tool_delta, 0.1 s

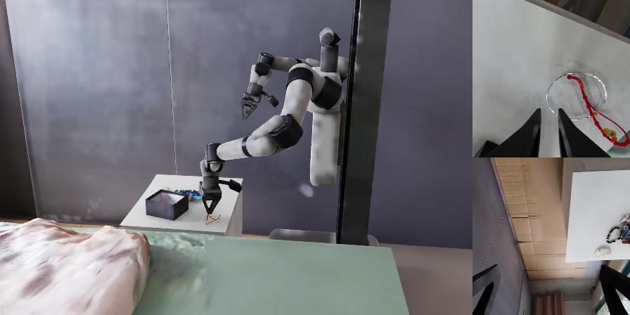R 42 562 2061, -31 95 2, -15 -3 -99, 90. L -95 804 1659, -6 100 0, 21 1 -98, 15. Camera 833, 0 34 94, 100 0 0

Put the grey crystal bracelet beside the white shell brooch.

R500500500500500500499 L495492462498500490501
